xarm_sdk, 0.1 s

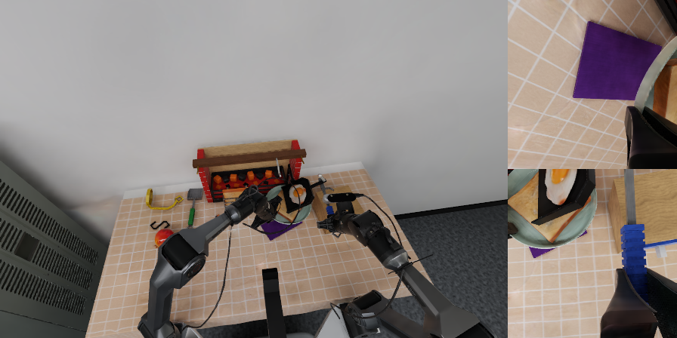R 240 -260 214, 53 0 -85, 0 -100 0, 18. L 332 -70 119, 23 -31 -92, 56 -73 38, 3. Camera -121 14 939, 65 -4 -76, -10 -99 -3
right.set_servo_cartesian([239.9, -259.6, 213.8, 179.9, -31.7, -0.1])
right.set_gripper_position(158)
left.set_servo_cartesian([332.3, -70.3, 118.8, 157.4, 0.2, 37.5])
left.set_gripper_position(28)

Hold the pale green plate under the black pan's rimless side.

right.set_servo_cartesian([237.8, -260.4, 219.7, 179.2, -32.1, 0.2])
right.set_gripper_position(0)
left.set_servo_cartesian([332.4, -70.4, 118.9, 157.3, 0.3, 37.6])
left.set_gripper_position(0)
